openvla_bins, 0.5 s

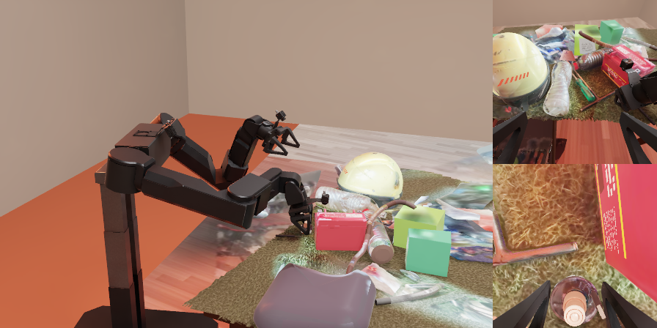R 207 217 1841, 33 91 25, -20 33 -92, 53. L 162 -56 1979, 79 55 -28, -50 30 -81, 99. Base. Camera 853, 0 -94 -34

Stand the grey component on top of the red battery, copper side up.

129 127 129 130 129 127 71 128 128 128 128 128 128 252 128 128 128
